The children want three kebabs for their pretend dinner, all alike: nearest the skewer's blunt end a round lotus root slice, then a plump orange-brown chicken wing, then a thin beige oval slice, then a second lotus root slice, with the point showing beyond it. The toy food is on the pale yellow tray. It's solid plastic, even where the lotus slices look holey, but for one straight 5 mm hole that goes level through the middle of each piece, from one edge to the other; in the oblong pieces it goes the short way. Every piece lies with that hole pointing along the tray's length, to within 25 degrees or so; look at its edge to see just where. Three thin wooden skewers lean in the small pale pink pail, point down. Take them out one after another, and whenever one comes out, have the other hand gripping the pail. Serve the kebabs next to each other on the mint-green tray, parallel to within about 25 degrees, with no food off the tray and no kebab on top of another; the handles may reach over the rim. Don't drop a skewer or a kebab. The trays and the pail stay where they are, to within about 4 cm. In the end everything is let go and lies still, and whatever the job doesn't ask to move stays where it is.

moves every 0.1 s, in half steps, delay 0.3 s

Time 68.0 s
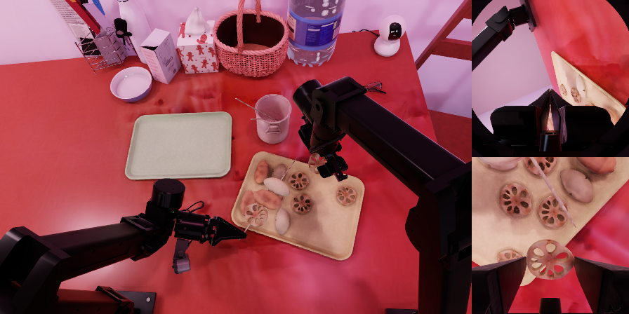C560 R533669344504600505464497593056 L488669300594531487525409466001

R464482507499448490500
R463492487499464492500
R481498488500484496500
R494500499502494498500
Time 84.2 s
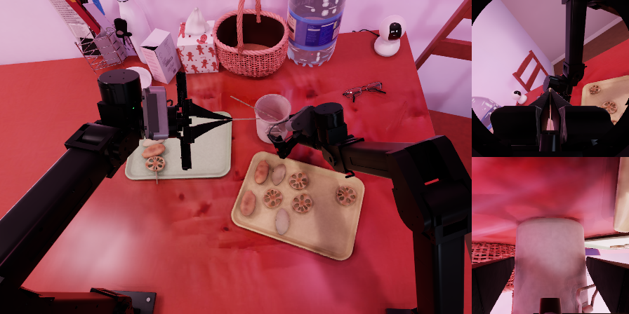C560 R512681379437547562430499429084 L486614339598517510502441581001

hold
R500500498500500500514
hold
hold
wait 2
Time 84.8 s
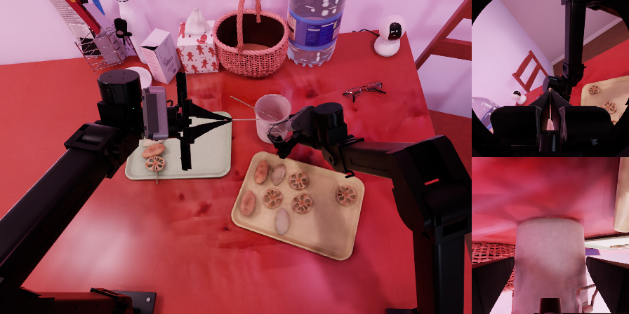C560 R512681379437547562430499429085 L486614339598517510503441581001

hold
R519496484
R535492467
R539482466484510501500
R530472471466520503500
R520478476450528502500
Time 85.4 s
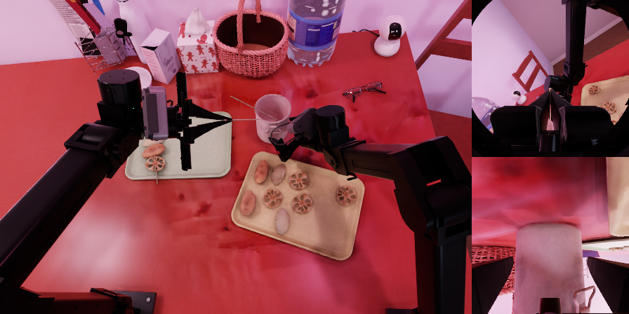C560 R514682377438548561429498429087 L486614339598517510503441581001

R518488478442534503500
R520492474440538503500 L500518472514508501499
R523492470440542505500 L499536444528516504499
R527492465446546505500 L499554416542526502499
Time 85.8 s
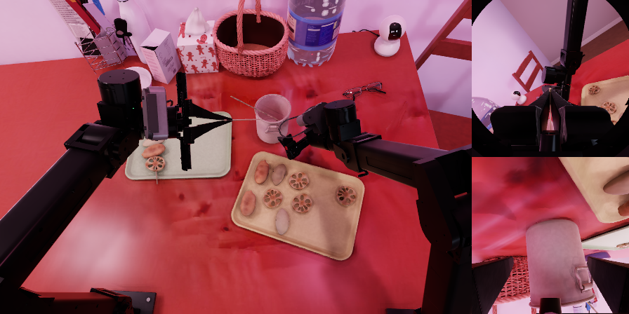C560 R519677373445560558421483441087 L486614339598517510503441581001

R531492461448550505500 L501564400552532501499
R536494457454554504500 L501570394556536501499
R540494454456556504500 L499570396558536499499
R542494454458558502500 L499574396556534499499
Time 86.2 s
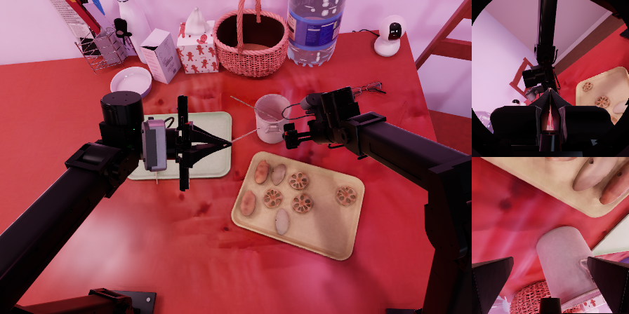C560 R524676368457577546410466473087 L485621327598518502512428568001

R542492454460558502500 L499576396556534497499
R544492452462560501500 L497578400554534495499
R544492452462560501500 L497580400554534495499
R546494452464562501500 L497580400552534493499
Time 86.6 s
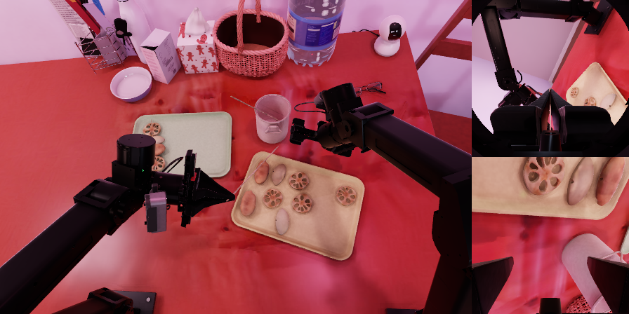C560 R531675359470588536409462515087 L485635307597520486523410536001

R546494452466562501500 L498580404554534493499
R548494452470564499500 L498582410553532491499
R548496452472566498500 L498584410551530491499
R548498450476568496500 L499572426545526492499
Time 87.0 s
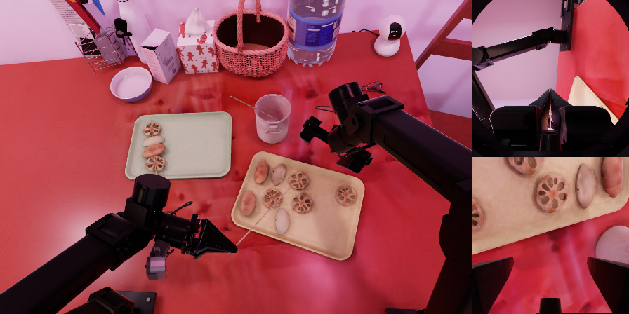C560 R538674351480595524422470555087 L485650286593523471524403499001

R548500448478568496500 L501558442539520493499
R548500448481568494500 L502532472524510494499
R548500450481568492500 L502512496512502497499
R548500450481570492500 L502502504
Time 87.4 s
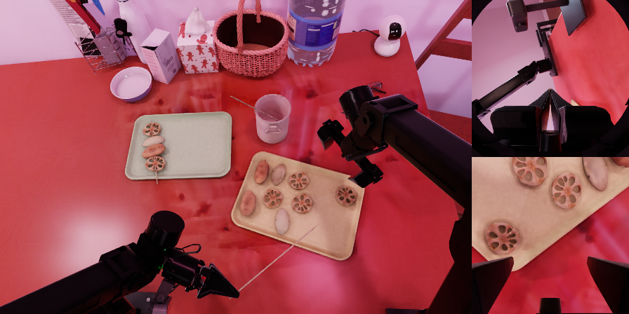C560 R546674342487598514452481586087 L484665268587529459516407468001

R550500447481570492500 L502504502
R548500450483564493500 L500504502
R542500452483558493500
R527498469489536493500
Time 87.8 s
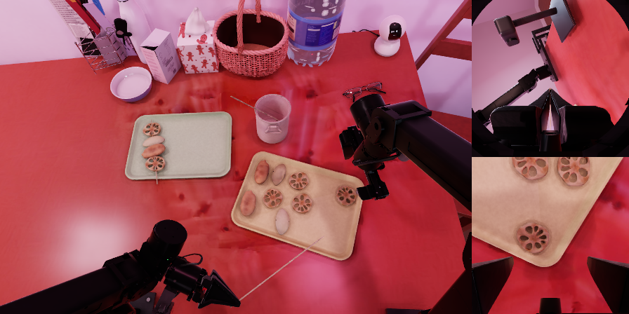C560 R553674334495600507491492599087 L484667266586530458512409460001

R515496483493516495500
R507496489496504496500
R507496489
R507496491
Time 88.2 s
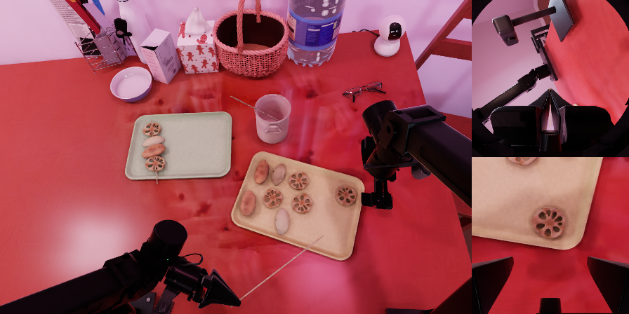C560 R559674328498600501521499598087 L484667266586530459513409460001

R507496491
R506496495
R504498498
hold
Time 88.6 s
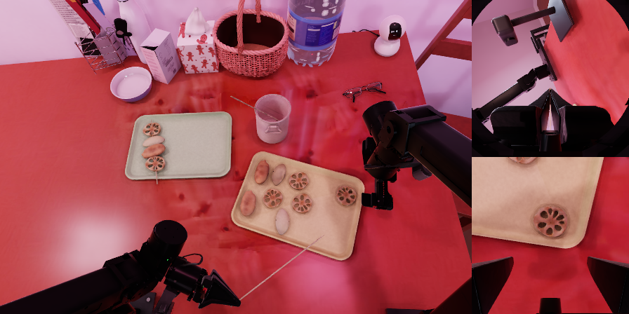C560 R559674327498600500522500598087 L484668266586530459513409460001

hold
hold
hold
R482518504500502500495
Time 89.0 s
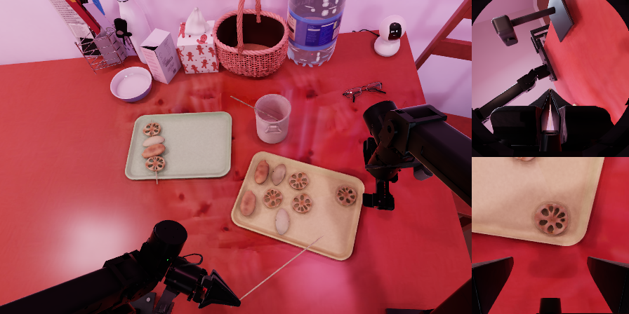C560 R560674327499600500522501598087 L484668266586530459513409460001

R464538507500502500495
R453556510500500500493
R453562512500500500493
R473560510502502500493
R488558505502502500493
R496546502502500500493
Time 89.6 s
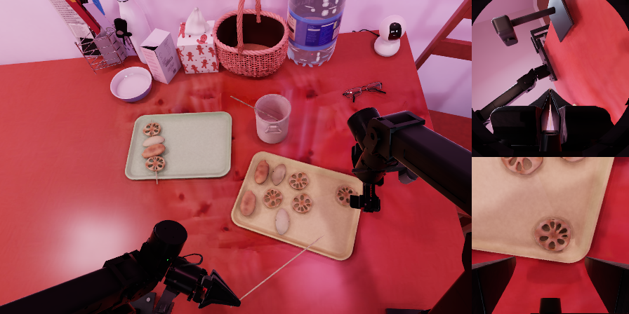C560 R554680328500600499522501598079 L484668266586530459513409460001

R496536502500500500495
R496522502
R498512500
R498506500
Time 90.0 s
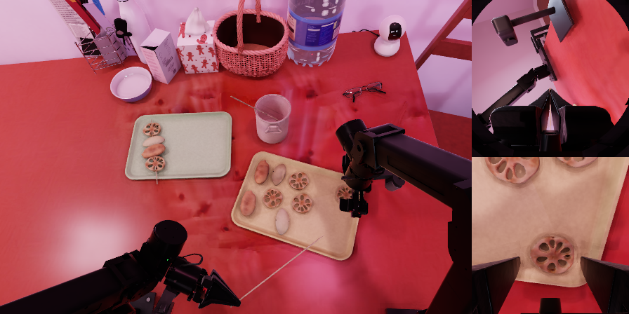C560 R551690328500600500523500597070 L484668266586530459513409460001

R498506498
R498506498
R498506498
R498504498
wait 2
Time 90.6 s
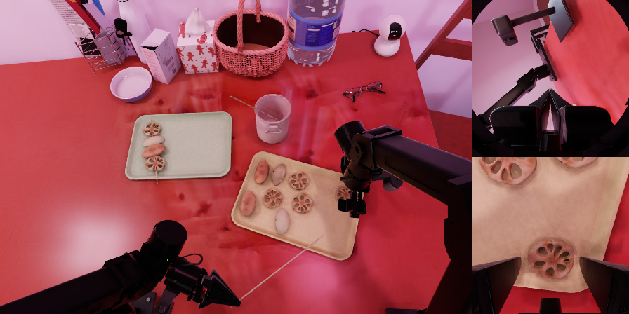C560 R551691329500600500523500597069 L484668266586530459513409460001

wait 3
R500500500500500502495
R500502500500500502495
R500500500500500500493
R500500500500498500493
R500500500500498500493
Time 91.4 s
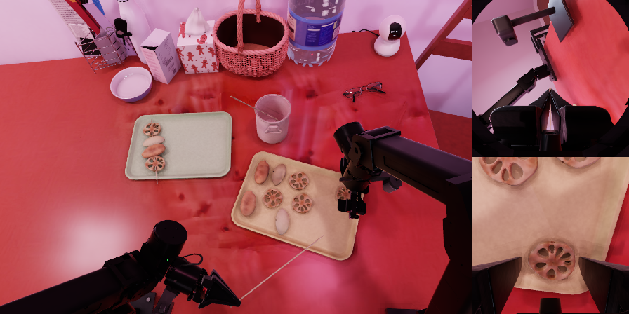C560 R551692328500600500523500597066 L484668266586530459513409460001

R500500500500500500493
R500500500500500500493
R500500500500500500493
R500500500500500500495
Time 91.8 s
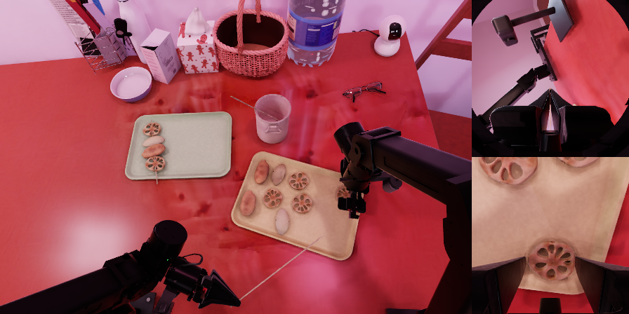C560 R551692328500600500523500597056 L484668266586530459513409460001

R500500500500500500495
R500476500500498500506
R498452498
R490432483502484498500
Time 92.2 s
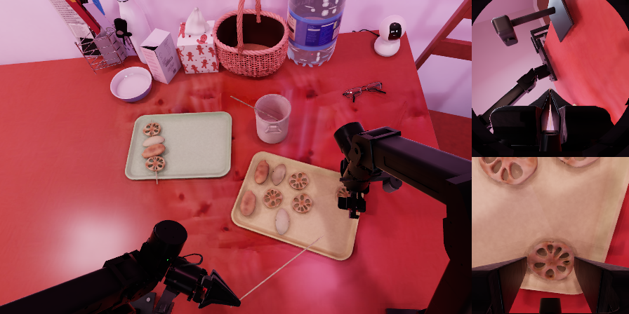C560 R551692328500600500523500597054 L484668266586530459513409460001

R483426465502472496500
R477426446499454492500
R472426436501442490500
R472428428501438488500
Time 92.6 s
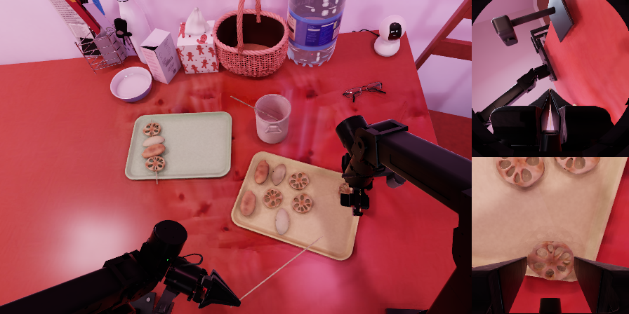C560 R550683327500600501518499598054 L484668266586530459513409460001

R473432426501436488500
R475444426501438486500
R477452426501438486500
R477472442501458490500
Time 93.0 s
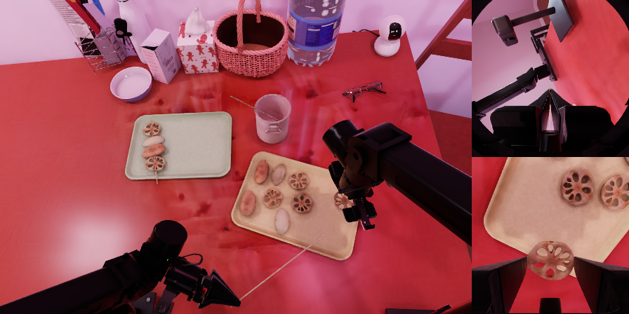C560 R543669315504600503481498598054 L484668266586530459513409460001

R476486458501476494500
R486496481502490496500
R497496494
R504496502
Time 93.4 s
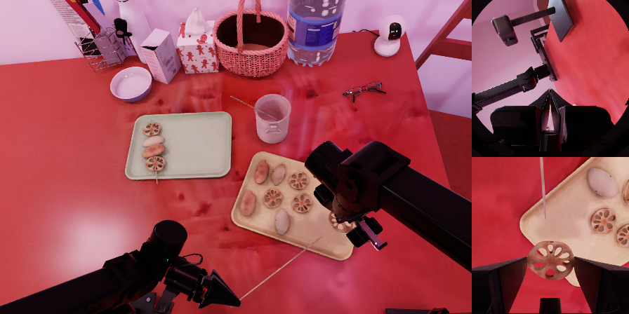C560 R537662303509600505449500586054 L484668266586530459513409460001

R504496502
R502496502
R502496502
hold
hold
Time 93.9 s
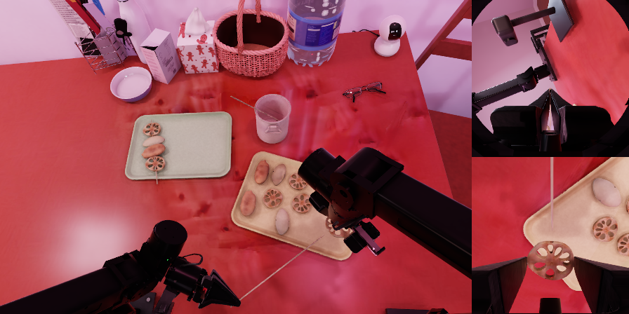C560 R536661301509599505446501584054 L484668266586530459513409460001

hold
hold
R494500497
R487502493500502498500
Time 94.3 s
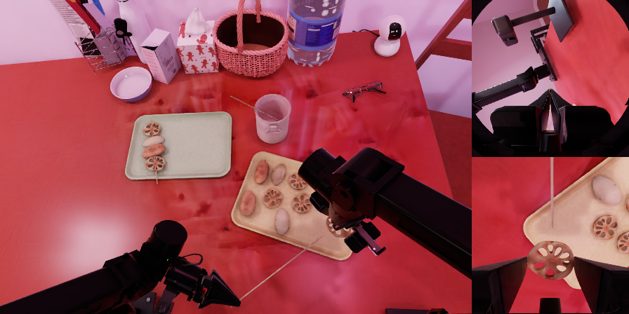C560 R536661301510599506447500585054 L484668266586530459513409460001

R487502493
R492504495
R496504496
R496502498
R498502498
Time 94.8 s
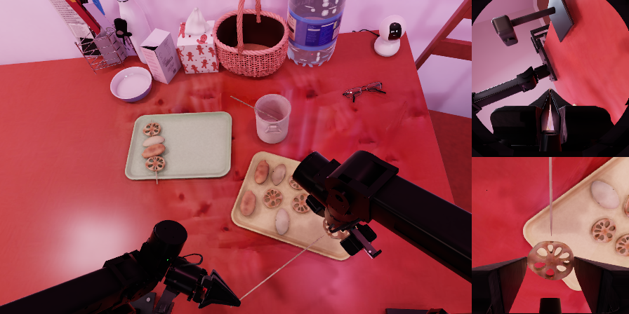C560 R534661300510599506447500585054 L484668266586530459513409460001

R498502498
R498504498
R498504498
R498504498
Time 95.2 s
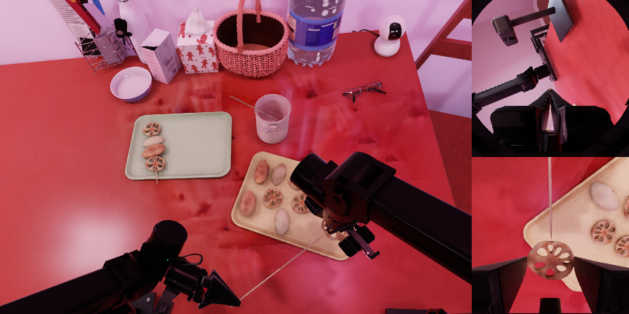C560 R534661300510599506447500585054 L484668266586530459513409460001

R498504498
R498504498
R498504498
R496504496
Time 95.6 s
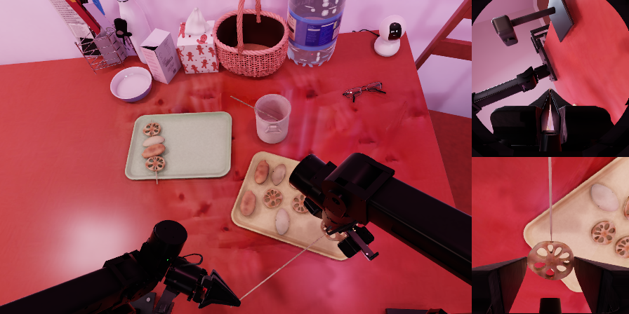C560 R533661299510599506447500585054 L484668266586530459513409460001

R494504497
R490504495
R487504493
R492504495
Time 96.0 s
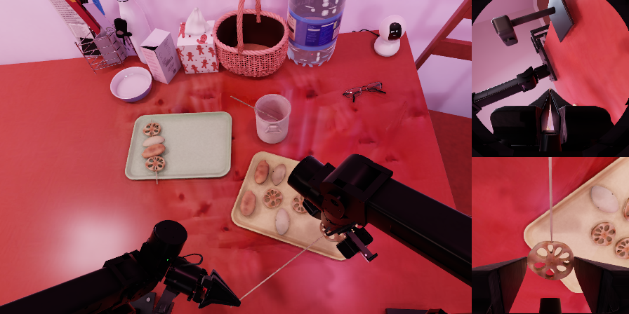C560 R533661299511599506447500585054 L484668266586530459513409460001

R498504498
hold
hold
R474506482
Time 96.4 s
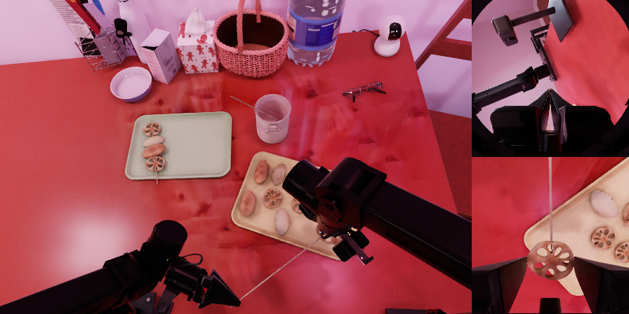C560 R531661298511599506447500585054 L484668266586530459513409460001

R449510466
R426512452
R417512447
R415514443
R413514441
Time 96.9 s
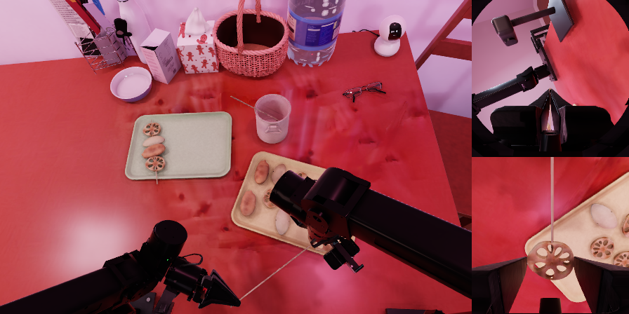C560 R525662294511599507446500584054 L484668266586530459513409460001

R415514441
R415514441
R425512446
R436512451
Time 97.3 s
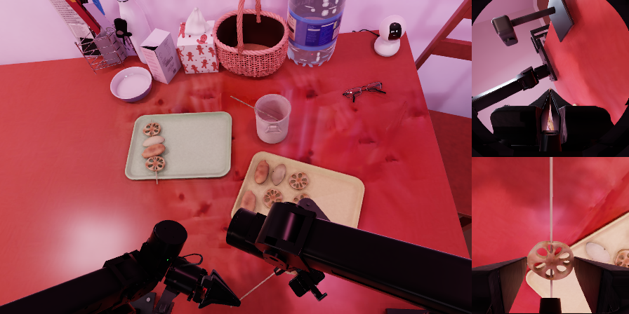C560 R508665283511599508446500584054 L484668266586530459513409460001

R467508471
R491506487
R502502496
R502502496
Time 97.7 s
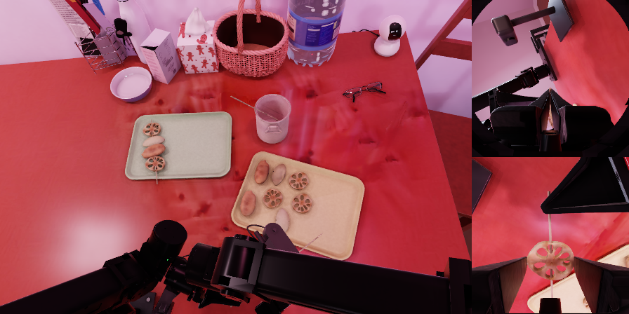C560 R494667274511599508446499584054 L484668266586530459513409460001

R502502496
R502504496
R502502496
R502502498
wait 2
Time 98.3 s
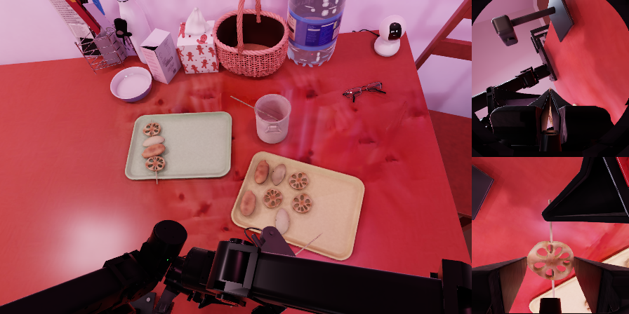C560 R493667274511599508447499585054 L484668266586530459513409460001

hold
hold
R502500498500500498532
R502500498500500498532
R498500500500500500521
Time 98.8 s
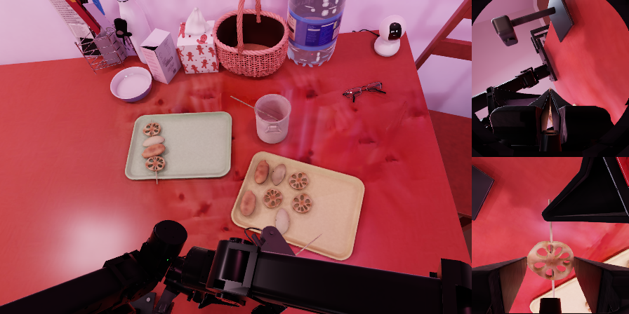C560 R493667273511599507448500585054 L484668266586530459513409460001

R496500502
hold
hold
hold
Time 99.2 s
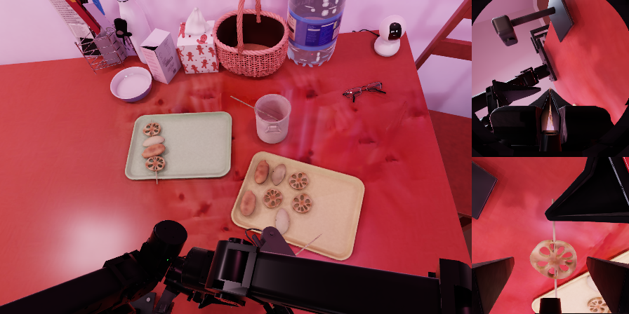C560 R494667273512599506448501585085 L484668266586530459513409460001

R498478502
R500456502
R509458529500516502500
R515470557500532504500
R517490585499548506500
R514506593497554508500
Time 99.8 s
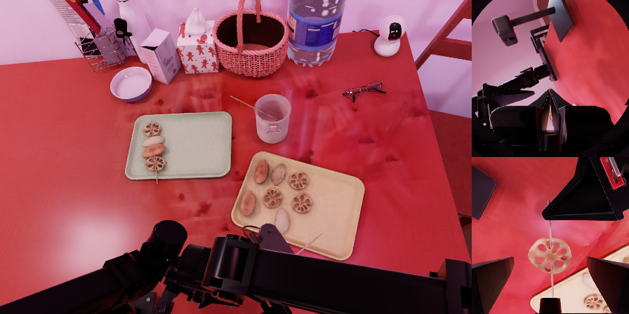C560 R493662274511599506449500586085 L484668266586530459513409460001

R515528597497552508500
R512540595499548508500
R512548593499542508500
R512554593499538508500
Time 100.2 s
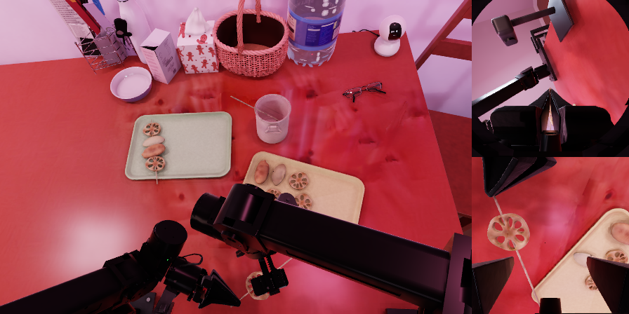C560 R496661290508600503477499597085 L484668266586530459513409460001

R512556591499534508500
R512558589501534508500
R508546574501528508500
R505536560501522506500
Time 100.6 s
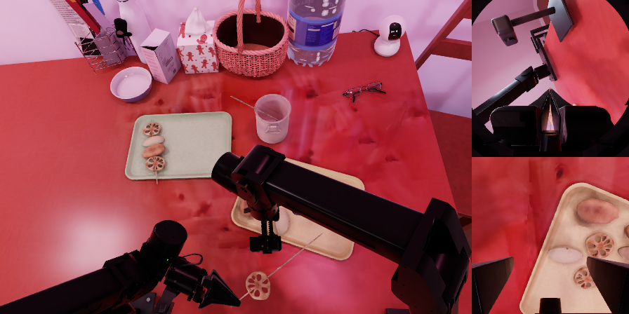C560 R499671309504600500504500600085 L484668266586530459513409460001

R499518530500512504500
R499508510
hold
R496502498
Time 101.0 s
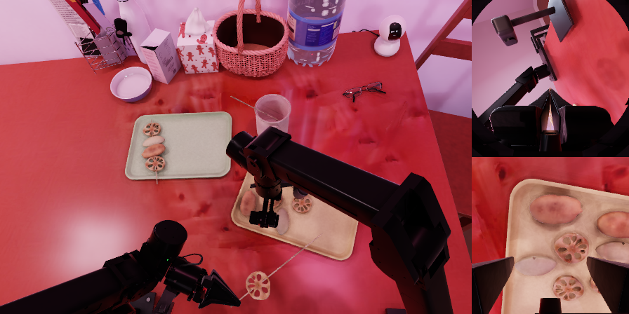C560 R501679322501600500521500598085 L484668266586530459513409460001

R496502498
R498500498
R498500498
hold
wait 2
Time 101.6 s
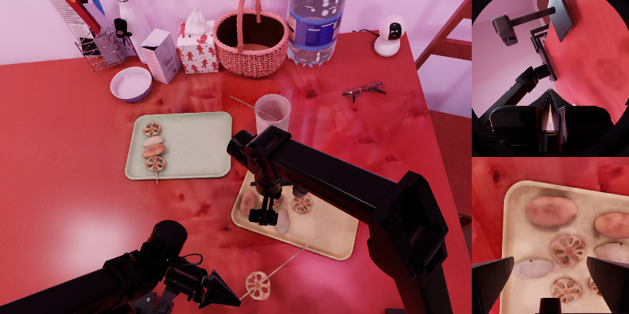C560 R501680323500600500523500597085 L484668266586530459513409460001

hold
R476506504
R453510508
R443520509
R446524507
R470536505
R492544501
R500538502
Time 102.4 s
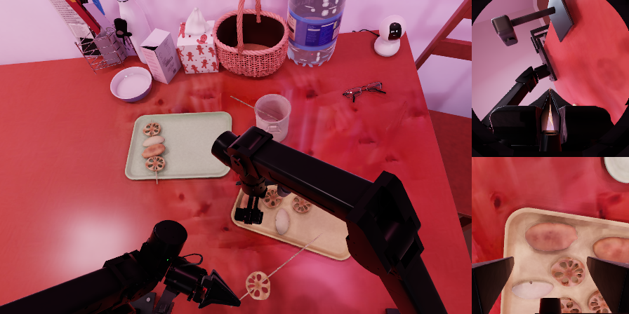C560 R491682325500600501522499598085 L484668266586530459513409460001

R500530502
R500516502
R502508502
hold
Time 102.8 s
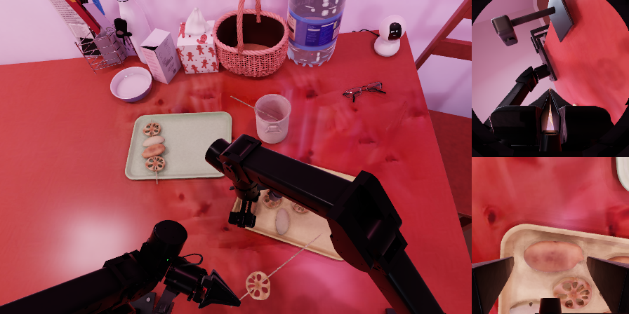C560 R489689325500600500522500597085 L484668266586530459513409460001

hold
hold
hold
hold
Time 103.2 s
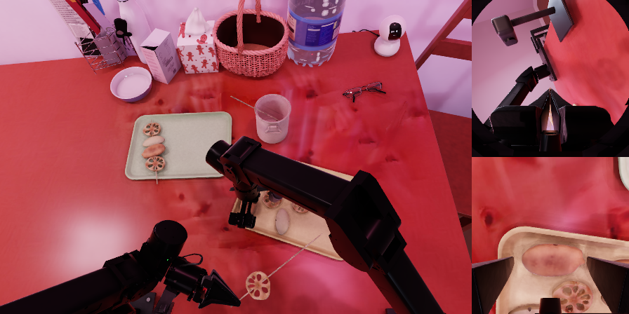C560 R489691325500600500522500597085 L484668266586530459513409460001

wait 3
R500500500500498500495
R500500500500498500495
R500500500500500500493
R500500500500500500493
R500500500500500500493
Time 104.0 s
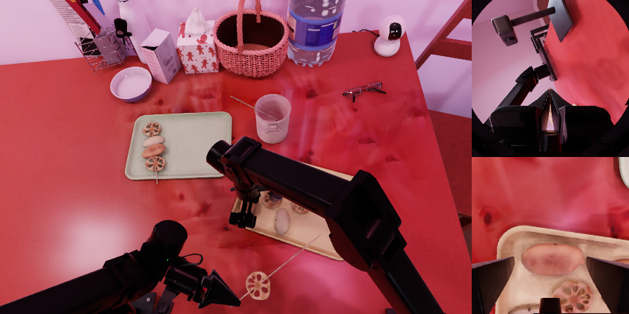C560 R489691325500600500523500597083 L484668266586530459513409460001

R500500500500500500493
R500500500500500500493
R500500500500500500493
R500500500500500500495
